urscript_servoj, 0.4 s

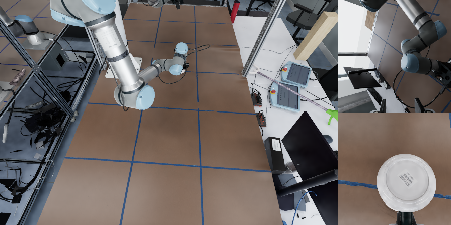R joints 33 -56 83 -54 118 -20, 454 -65 61, 2 39 -92, 99 9 6, 16. L joints -39 -141 -125 -95 -106 70, 422 -38 531, 37 -66 -66, -33 57 -75, 50. Camera 417 -1131 1001, -2 57 -82, 100 6 1
servoj([0.5752, -0.9702, 1.4525, -0.9370, 2.0680, -0.3541]) # right
rq_move(207) # right
servoj([-0.6773, -2.4672, -2.1767, -1.6607, -1.8426, 1.2147]) # left
rq_move(109) # left

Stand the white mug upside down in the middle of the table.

servoj([0.5716, -0.9677, 1.4347, -0.9227, 2.0644, -0.3523]) # right
rq_move(255) # right
